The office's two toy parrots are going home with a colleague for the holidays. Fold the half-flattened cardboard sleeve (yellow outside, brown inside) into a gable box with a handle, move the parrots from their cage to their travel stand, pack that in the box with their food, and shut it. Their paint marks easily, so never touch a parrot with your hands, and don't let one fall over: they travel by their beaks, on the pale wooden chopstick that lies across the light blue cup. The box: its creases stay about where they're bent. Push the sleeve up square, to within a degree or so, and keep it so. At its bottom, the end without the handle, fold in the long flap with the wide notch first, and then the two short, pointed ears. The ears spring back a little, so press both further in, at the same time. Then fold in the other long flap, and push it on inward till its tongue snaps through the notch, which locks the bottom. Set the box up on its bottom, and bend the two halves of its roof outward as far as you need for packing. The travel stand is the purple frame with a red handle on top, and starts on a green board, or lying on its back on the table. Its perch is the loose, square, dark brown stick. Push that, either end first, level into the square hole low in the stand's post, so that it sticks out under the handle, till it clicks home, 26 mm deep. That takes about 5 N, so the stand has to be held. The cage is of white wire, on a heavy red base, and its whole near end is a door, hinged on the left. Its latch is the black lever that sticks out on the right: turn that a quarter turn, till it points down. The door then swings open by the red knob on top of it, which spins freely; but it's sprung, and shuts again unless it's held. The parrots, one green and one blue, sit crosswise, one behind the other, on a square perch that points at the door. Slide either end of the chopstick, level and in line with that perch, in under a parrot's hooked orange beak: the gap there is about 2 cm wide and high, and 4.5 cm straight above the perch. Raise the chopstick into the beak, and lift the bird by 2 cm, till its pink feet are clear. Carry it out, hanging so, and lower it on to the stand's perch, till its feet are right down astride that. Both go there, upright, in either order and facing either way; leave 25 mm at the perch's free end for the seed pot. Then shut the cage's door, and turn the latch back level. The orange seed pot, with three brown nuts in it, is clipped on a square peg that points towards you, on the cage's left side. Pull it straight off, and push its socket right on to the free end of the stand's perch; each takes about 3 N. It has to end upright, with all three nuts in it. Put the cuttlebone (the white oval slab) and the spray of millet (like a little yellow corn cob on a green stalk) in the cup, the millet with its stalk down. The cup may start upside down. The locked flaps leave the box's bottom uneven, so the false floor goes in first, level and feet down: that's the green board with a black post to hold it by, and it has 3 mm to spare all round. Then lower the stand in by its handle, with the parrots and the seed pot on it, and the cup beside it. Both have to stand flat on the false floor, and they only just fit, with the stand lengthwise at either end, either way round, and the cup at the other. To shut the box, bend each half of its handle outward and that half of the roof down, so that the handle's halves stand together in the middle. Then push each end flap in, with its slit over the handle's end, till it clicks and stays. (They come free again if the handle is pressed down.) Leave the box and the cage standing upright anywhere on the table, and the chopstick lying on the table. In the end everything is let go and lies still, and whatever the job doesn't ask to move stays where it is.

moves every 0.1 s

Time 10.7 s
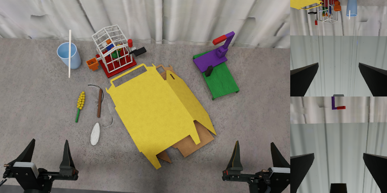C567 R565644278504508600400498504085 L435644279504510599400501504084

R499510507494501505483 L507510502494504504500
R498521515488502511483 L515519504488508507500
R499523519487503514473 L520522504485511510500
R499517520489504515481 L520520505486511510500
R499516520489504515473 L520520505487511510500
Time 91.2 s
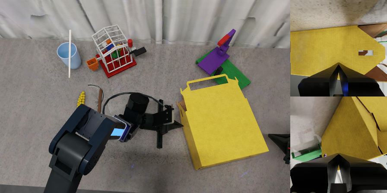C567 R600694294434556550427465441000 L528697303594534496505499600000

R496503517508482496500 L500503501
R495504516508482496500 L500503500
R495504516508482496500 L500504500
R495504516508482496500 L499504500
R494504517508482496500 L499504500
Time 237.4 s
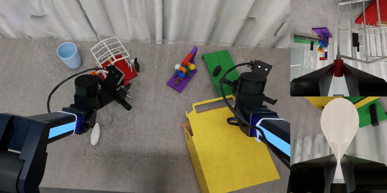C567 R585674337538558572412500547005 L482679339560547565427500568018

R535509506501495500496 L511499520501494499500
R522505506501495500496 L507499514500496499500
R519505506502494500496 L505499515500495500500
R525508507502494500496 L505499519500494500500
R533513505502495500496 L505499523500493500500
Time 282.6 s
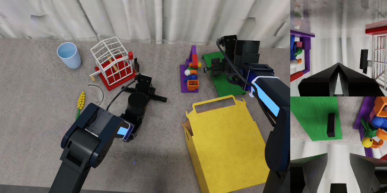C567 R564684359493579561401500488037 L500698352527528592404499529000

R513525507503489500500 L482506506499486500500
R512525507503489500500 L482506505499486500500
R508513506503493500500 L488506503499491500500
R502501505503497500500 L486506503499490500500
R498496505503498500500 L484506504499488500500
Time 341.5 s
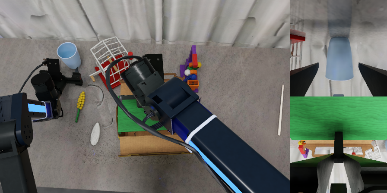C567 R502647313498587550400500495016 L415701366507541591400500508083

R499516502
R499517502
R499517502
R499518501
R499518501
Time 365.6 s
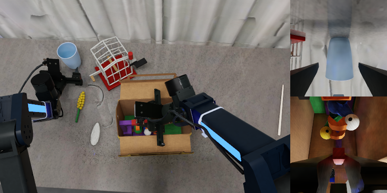C567 R490676300425567497504500400016 L415701366507541591400500508083

R498500499500499503490
R498501499
R498500499
R498500499
R499500498
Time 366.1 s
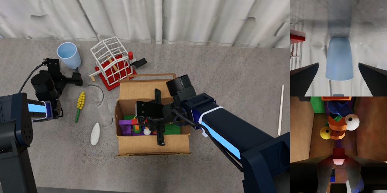C567 R490676300424565497504500400016 L415701366507541591400500508083

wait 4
R501500500500500500514
R502500500500500500514
R502500499500500500512
hold
R500487499
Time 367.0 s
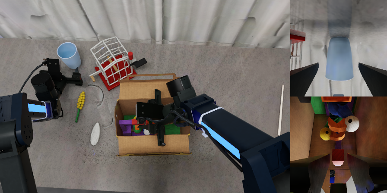C567 R490677300424565498504501400029 L415701366507541591400500508083

R499475499
R498460499
R499454497
R508451493
R517450490497500499500
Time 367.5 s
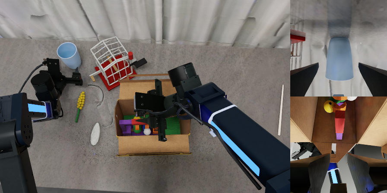C567 R491658300424565499504503400029 L415701366507541591400500508083

R529468487497500498500
R535487484497500498500
R538500482497500497500
R524499487
R523497488
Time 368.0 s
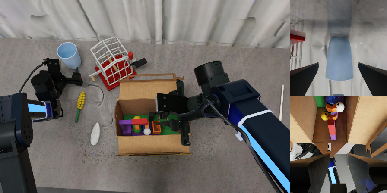C567 R504653296427568499503502400029 L415701366507541591400500508083

R529499486499499499500
R537499484
R524498487
R523499486499499500500
R527500483499500500500
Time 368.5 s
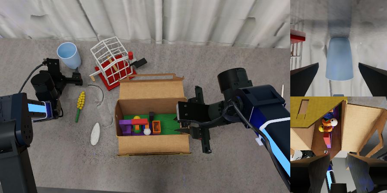C567 R519654291429570499503502400029 L415701366507541591400500508083

R534501481498500499500
R522499485
R521501483
R526504480
R530505478
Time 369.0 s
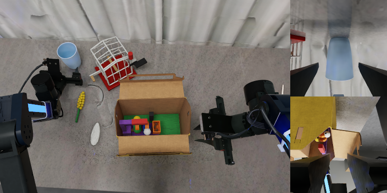C567 R531656285430571499503501400029 L415701366507541591400500508083

R520502482
R515502484499499500500
R514502484
R514502485
R511501487
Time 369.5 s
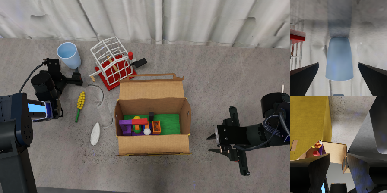C567 R540659279431572499504502400029 L415701366507541591400500508083

R508500488
R506499489
R505499491
R504499491
R504499491
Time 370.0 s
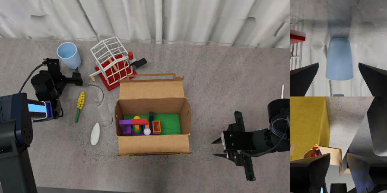C567 R543661276431572499504502400029 L415701366507541591400500508083

R505499491
R503498493
R500497494
R498496495
R499496495
R499496495
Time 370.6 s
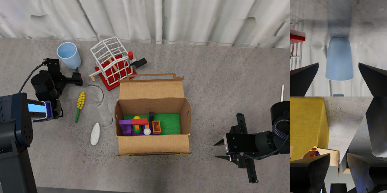C567 R545661275431572499504502400029 L415701366507541591400500508083

R499496495
R498496496
R498496496
R499497497
R499497497
R499497497
R499497498
R499497498
R499497498
R499497498
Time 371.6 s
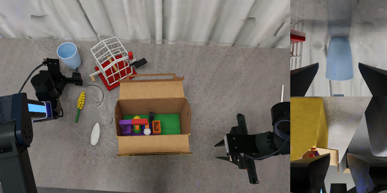C567 R545661275431572498504501400029 L415701366507541591400500508083

R499497498
R499498499
R499498500
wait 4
L501502511
L502504522
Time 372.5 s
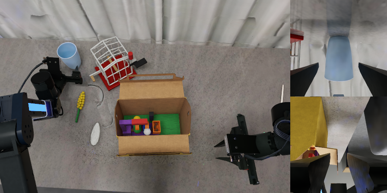C567 R545660274430571497504500400029 L415701369507540591400500508083

L501505517
L502507514
L501507515
L501506513
L502506511
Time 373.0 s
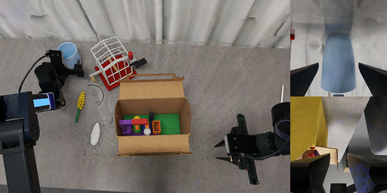C567 R545660274430571498504500400029 L416703377507540591400500508083

L502505510
L501505509
L500504505
L500504504
L501503506
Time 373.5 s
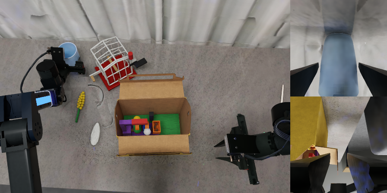C567 R545660274430571498504500400029 L416704380507541591400500508083

L501504507
L501504507
L501504504
L500503502
L501503501
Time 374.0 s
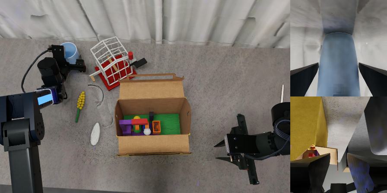C567 R545660274430571498504500400029 L416704383507541591400500508083

L501502500
L501502500
L500502500
L500502500
hold
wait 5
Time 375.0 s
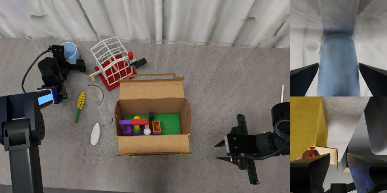C567 R545660274430571498504500400029 L416705383507541591400500508083

L500500500500501500475
L500500500500501500475
L500500499500500500485
L500500499500500500486
L500500499500500500486
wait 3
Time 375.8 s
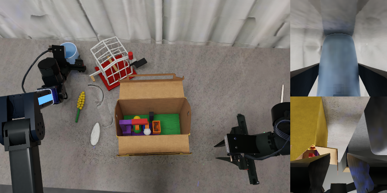C567 R545660274430571498504500400029 L416705383507541591400500508074

hold
L500488495
L499477489499502500490
L497478479500503500490
L498483472503505501490
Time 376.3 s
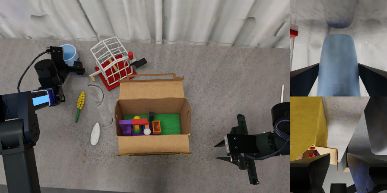C567 R545660274430571498504500400029 L417701375509544589400501510074

L494491466503505501490
L496491480503504501490
L498487482505505501490
L497487475505506501490
L498490468504507501490
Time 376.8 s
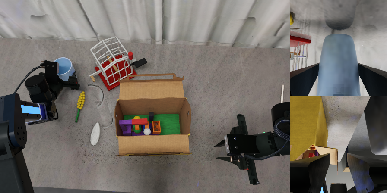C567 R545660274430571498504500400029 L415702360515545588401502516074

L497489478504505501490
L497488479504505502490
L497489473504506501490
L498491467504507501490
L497491477504505501490
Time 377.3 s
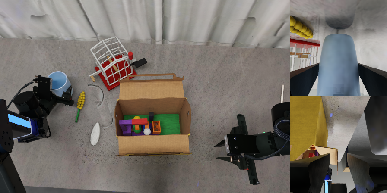C567 R545660274430571498504500400029 L413701346520544587402502521074

L497489478504505502490
L497489472504506502490
L499491466504507501490
L497492477504505501490
L498491478504505501490
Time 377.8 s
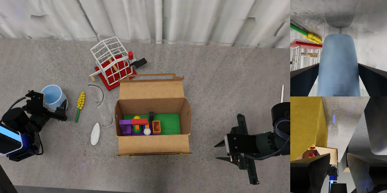C567 R545660274430571498504500400029 L410701331525543587404502526074

L498491472503506502490
L499492465503508501490
L497492476503506502490
L499493482504505502490
L500495483503505502490
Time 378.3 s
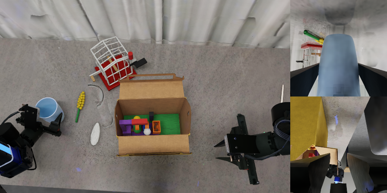C567 R545660274430571498504500400029 L409700318530543585405502532074

L501500486503505501490
L499504491503503501490
L502509496503503501490
L502511499502502500490
L501505501
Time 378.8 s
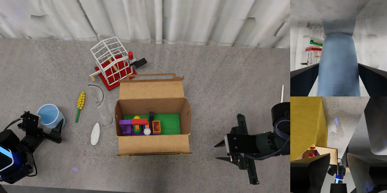C567 R545660274430571498504500400029 L409705315532543585406501535074

L501498501
L501498500501501500514
L501498500501501500511
L501498500501501500509
L501498500
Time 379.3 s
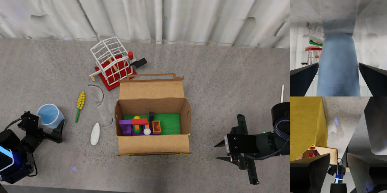C567 R545660274430571498504500400029 L409705315532542585406500535083

L501498500
L501498500
hold
hold
hold
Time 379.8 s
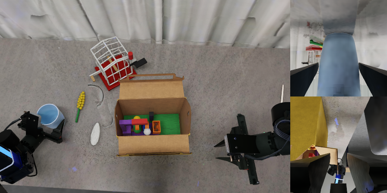C567 R545660274430571498504500400029 L409704315533541585407500536083

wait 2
L498497493
L495493485
L492488481
L493485481
L493473478
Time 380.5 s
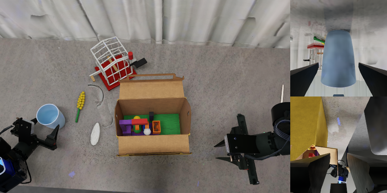C567 R545660274430571498504500400029 L406700308532541585406500535083

L492461475
L495473483
L501493492
L503503497
L502501500
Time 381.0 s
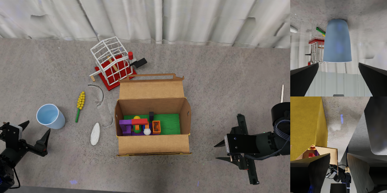C567 R545660274430571498504500400029 L403691302532541586406499535083

hold
hold
L510507490496498500479
L518514480493496501479
L518515478492495502487
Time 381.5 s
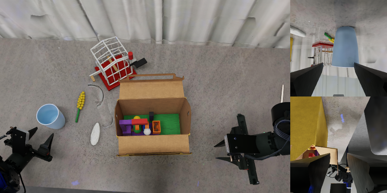C567 R545660274430571498504500400029 L409694297531546584406502533063

L519514484493493503482
L523514487492493503483
L522513490492493503490
L523512494492492503500
L527512498492491503500
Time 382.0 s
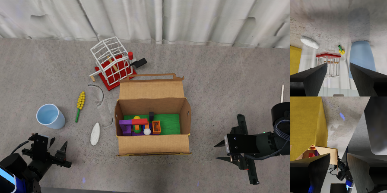C567 R545660274430571498504500400029 L420700291523556579404502527046

L525510500493492503500
L524509502494491502500
L525510502493491502500
L525509502493492502500
L512506501496493501500
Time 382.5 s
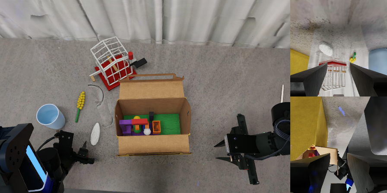C567 R545660274430571498504500400029 L436705292516566574402501520046

L509505500496493501500
L510505501496494501500
L512505501496495501500
L508504500497495501500
L505503500498495501500
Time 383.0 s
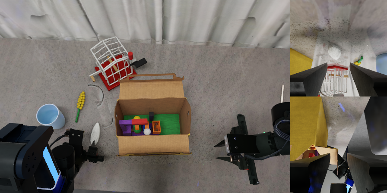C567 R545660274430571498504500400029 L443708292512570570401501515046

L504502500498496501500
L504501500498496501500
L504502500498497501500
L503502500498497501500
L502501501499497501500
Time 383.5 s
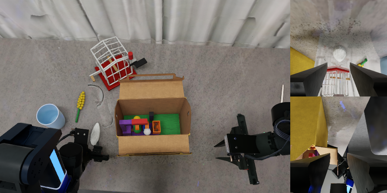C567 R545660274430571498504500400029 L446709292510572568401502513046

L499500500500497501500
L497500500
L497499501
L497499501
L497499501
L497499501
L497499501
L497499501
L497499501
L497499501
L497499501
L497499501
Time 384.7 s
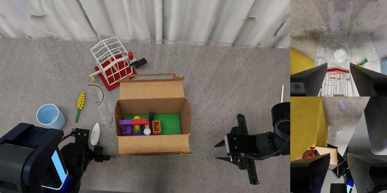C567 R545660274430571498504500400029 L446709292509573568401501512046

L497499501
L498499501
hold
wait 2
L500506502
L500512504500498501500
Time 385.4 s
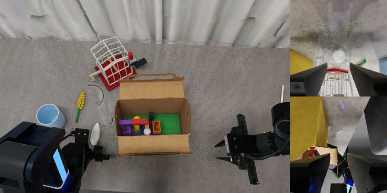C567 R545660274430571498504500400029 L446710292508573568401501511046

L500514504
L500511503
L500507502
L501506502500499500500
L500507502
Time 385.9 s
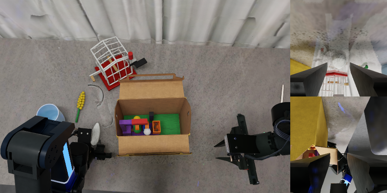C567 R545660274430571498504500400029 L446715294506573568400500509046

L500508501500498500500
L500507502
L500506502
L499503501
hold
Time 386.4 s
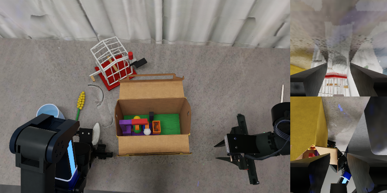C567 R545660274430571498504500400029 L446718295505572569400500507046

hold
hold
L500501499500500500460
L500501499500500500460
L500500499500500500467
